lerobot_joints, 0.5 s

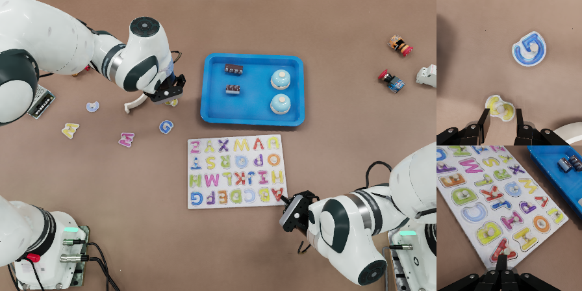R joints 74 10 13 -158 -110 141 130, 103 -142 40, 58 35 -73, 77 -53 36, 0. L joints -36 24 1 -130 2 154 124, 443 225 32, 0 2 -100, -34 94 1, 36. Camera -110 23 1043, 35 3 -93, 1 -100 -3
{"right_j1.pos": 74.1, "right_j2.pos": 9.9, "right_j3.pos": 12.8, "right_j4.pos": -158.1, "right_j5.pos": -109.9, "right_j6.pos": 140.7, "right_j7.pos": 129.6, "right_grip.pos": 0, "left_j1.pos": -36.0, "left_j2.pos": 23.7, "left_j3.pos": 0.6, "left_j4.pos": -129.6, "left_j5.pos": 2.1, "left_j6.pos": 154.5, "left_j7.pos": 123.5, "left_grip.pos": 40}

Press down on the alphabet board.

{"right_j1.pos": 74.1, "right_j2.pos": 9.9, "right_j3.pos": 12.8, "right_j4.pos": -158.1, "right_j5.pos": -109.9, "right_j6.pos": 140.8, "right_j7.pos": 129.6, "right_grip.pos": 0, "left_j1.pos": -34.9, "left_j2.pos": 23.4, "left_j3.pos": -0.5, "left_j4.pos": -129.3, "left_j5.pos": 1.4, "left_j6.pos": 153.8, "left_j7.pos": 126.5, "left_grip.pos": 40}
